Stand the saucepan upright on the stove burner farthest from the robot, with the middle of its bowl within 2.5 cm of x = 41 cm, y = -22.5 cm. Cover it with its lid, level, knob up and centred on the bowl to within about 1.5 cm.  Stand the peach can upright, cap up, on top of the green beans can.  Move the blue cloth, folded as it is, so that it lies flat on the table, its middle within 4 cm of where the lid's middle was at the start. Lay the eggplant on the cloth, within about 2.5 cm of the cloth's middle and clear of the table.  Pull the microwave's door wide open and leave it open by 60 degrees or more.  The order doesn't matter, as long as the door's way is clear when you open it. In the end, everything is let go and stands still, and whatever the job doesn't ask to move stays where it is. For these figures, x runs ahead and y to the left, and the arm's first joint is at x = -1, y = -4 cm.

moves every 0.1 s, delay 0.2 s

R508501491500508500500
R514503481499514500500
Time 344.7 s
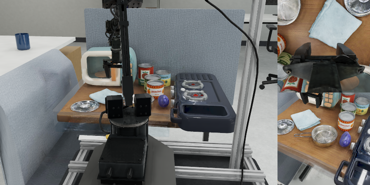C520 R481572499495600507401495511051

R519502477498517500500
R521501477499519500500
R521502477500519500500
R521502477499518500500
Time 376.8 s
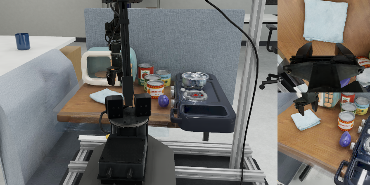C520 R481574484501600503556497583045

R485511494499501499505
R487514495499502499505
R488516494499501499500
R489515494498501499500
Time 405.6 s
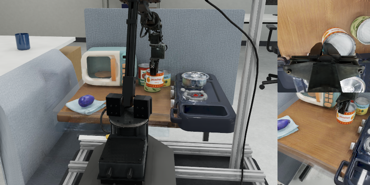C520 R518563486501600503522496597006

R502497498
R502497498
R502497498
R502497498
R502497497
R502497498
R501497498
R501497498
R501497499
R502497499
R501497498
R501497498
R501497499
R503497509500492500495
R504497518500484500495
R504498525500481500495
R503502524499481500495
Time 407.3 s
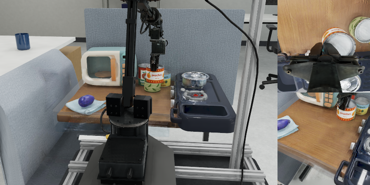C520 R519561489501600505512495599006

R502502525499480500495
R502501525499480500495
R502502525499480500495
R501503523499482500495
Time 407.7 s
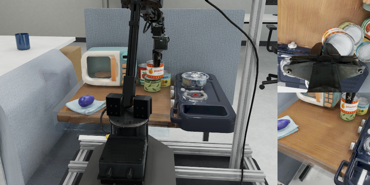C520 R521561500500600504485496599006

R499503515499488500495
R498504513499488500495
R497504513499486500495
R497504513500487500495
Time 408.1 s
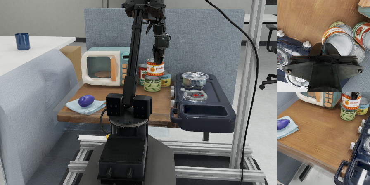C520 R523561507500600504466496594006

R497504507499492500495
R496506503499497500495
R496506503
R496507503
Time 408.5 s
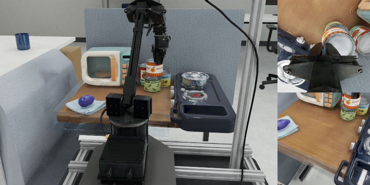C520 R523563510500600503457497590006

R496507503
R496508503
R496506503
R496503503500498500517
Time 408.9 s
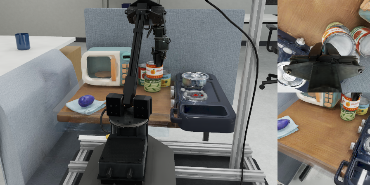C520 R523565510499600501457498590006

R496502502500498500517
R496502502500498500512
R496501502
R496501502
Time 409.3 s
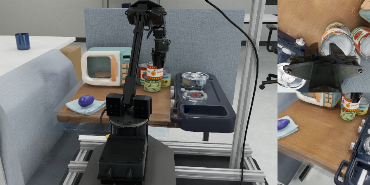C520 R523566510499600501457499590022

R496501502
R496500502
R496501502
R497501502
R497501501
R497500501
R497501501
R497501501
R497500502
R497501501
R498501501
R498500501
R498501501
R498500501
R497500501
R496484501
R495467500
R486473497504492498500
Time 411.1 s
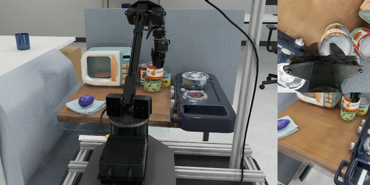C520 R522565511499600502457498590022

R477488494508486495500
R468494491509482494508
R465498491509481494508
R464499493509481494507
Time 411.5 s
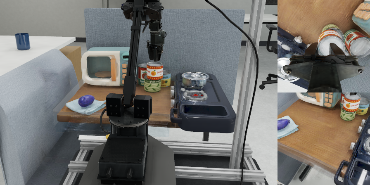C520 R516559510502599510445493583025

R465500495509481493500
R464501498509481493500
R463502501508481494500
R463503502508481494505
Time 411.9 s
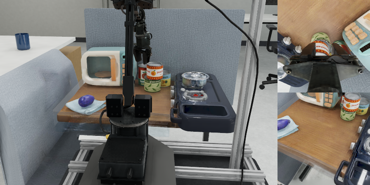C520 R504560509507597523426489567032

R463504503509481493505
R463504503508481493505
R464504502508481494500
R475502500505487496500
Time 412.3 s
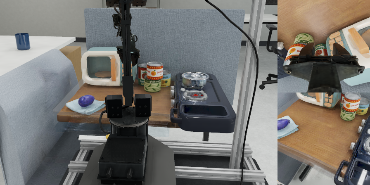C520 R491562511508593536412489547037

R479501500504489497500
R481501502505489496500
R481501501505489496500
R483502499503491497500
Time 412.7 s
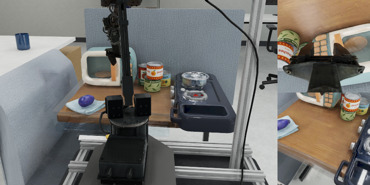C520 R482562513507589545406491532038

R488503501502492497500
R492503504503492497500
R495504505503493497500
R495505505503493497500
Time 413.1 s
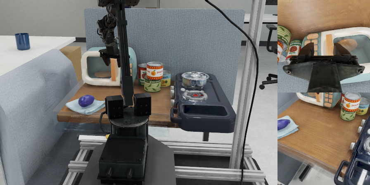C520 R477562514504587550403492522038

R495507504502493497500
R494507504502493497500
R495505502501495498500
R497504500
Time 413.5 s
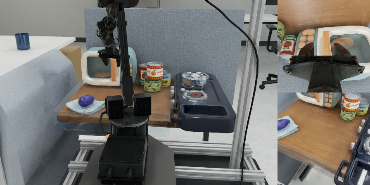C520 R476563516503584554401494515038

R498503499
R498502499
R498502499
R498502499
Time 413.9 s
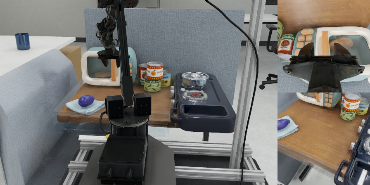C520 R475564516502584554401494513038

R498502499
R498502499
R498502499
R498502499
R499502499
R499501499
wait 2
R500505504
R501509509
R501511512
R502510514
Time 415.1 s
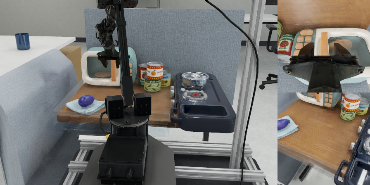C520 R475567516503585552401496512038

R503507515
R504508514
R503505509501501500494
R504501505501502500494
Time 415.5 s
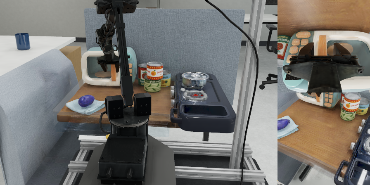C520 R474571521503585552401497510038

R504498504501502501488
R504497504501502501488
R504497503501502501488
R502497503501501501488
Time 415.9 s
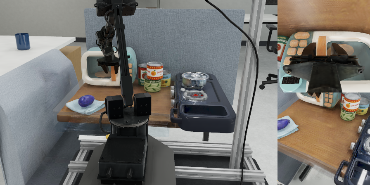C520 R475572522503585552401497511024

R503497503501502501489
R502497503501501500494
R502497503501501500494
R499497494501510501494
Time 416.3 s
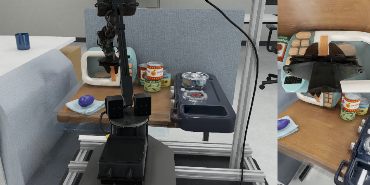C520 R475572522503585552401497511021

R497497484501518501504
R492496479501520500500
R489494478500520501500
R487494479500520501500
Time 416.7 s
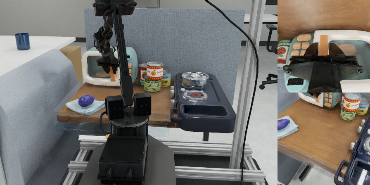C520 R474572518512584553404496529021

R486496479500521501500
R485495480501520500500
R483495481501519500500
R482496482501520500500
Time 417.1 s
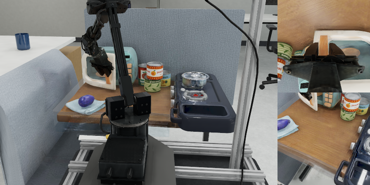C520 R469572510526585547416495554021

R481496484501521500500
R480496486500521500500
R480497488500520500500
R479497490501520500500
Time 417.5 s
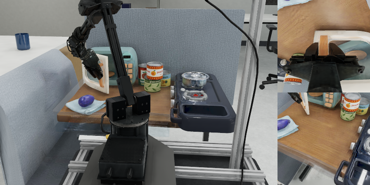C520 R462572502538585537435496576021

R478497491501521500500
R487497495500512500500
R488498497500510500500
R487496497501514500500
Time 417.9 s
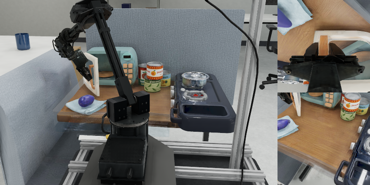C520 R455572498546585527455496589021

R487498497501514500500
R493497499501509500500
R495497500500507500500
R495497500500508500500
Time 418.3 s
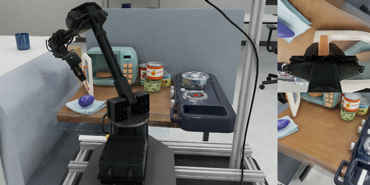C520 R451572497549585521467496594021

R494497500501509500500
R494497500501509500500
R494497500501509500500
R494497500501509500500
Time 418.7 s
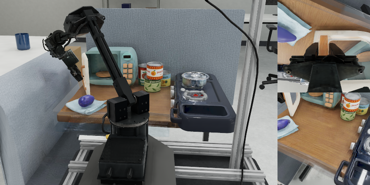C520 R448572496551585516475496597021

R497497500501506500500
R500497500500503500500
R502496501
R502496501
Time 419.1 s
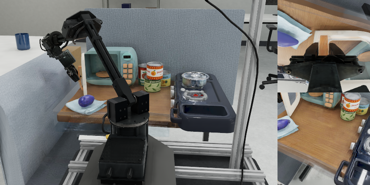C520 R446572496552585513481496598021

R502496500
R502497500
R502496500
R502496500
R502496500
R502496501
R502497501
R501497500
R502497500
R502496500
R501497500
R501497500
R502498500
R502497500
R501497500
R502498500
R502498500
R501497500501502500520
R501497500501502500520
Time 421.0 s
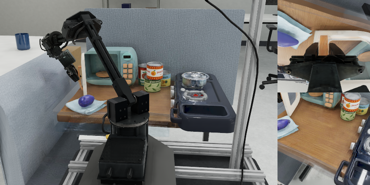C520 R446572496552585513481496598021

R501498500500502500513
R502498501
R502498501
R500497501
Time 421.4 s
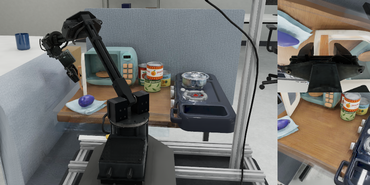C520 R447571495552584512482497598040

R500498501
R492483499501501501500
R483469497502501501500
R477462497503500502500
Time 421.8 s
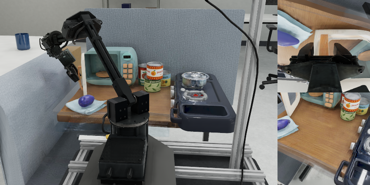C520 R446569495553584512484497599040

R472463495502498502500
R481481496
R491497498
R499502499
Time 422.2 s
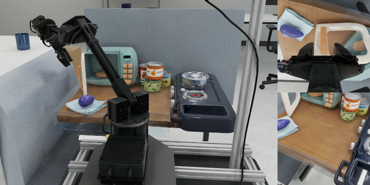C520 R438555494549586515484492598040

hold
hold
hold
hold
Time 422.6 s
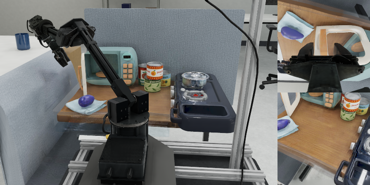C520 R438556494550585514484493598040

hold
hold
hold
hold
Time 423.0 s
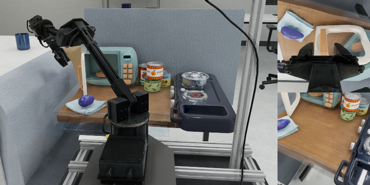C520 R438556494550585514484494598040

hold
hold
hold
hold
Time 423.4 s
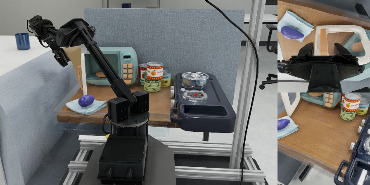C520 R438556494550585514484494598040

hold
hold
hold
hold
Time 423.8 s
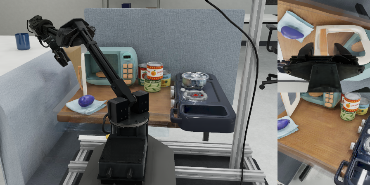C520 R438556494550585514484494598040

done
